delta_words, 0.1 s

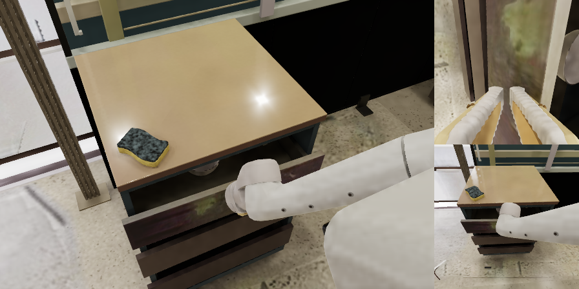R 39 833 547, -22 85 47, -36 -52 77, 8. Camera 939, 0 74 67, 100 0 0

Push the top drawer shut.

R left 6 up 1 away 9 tipaway 0 open 2
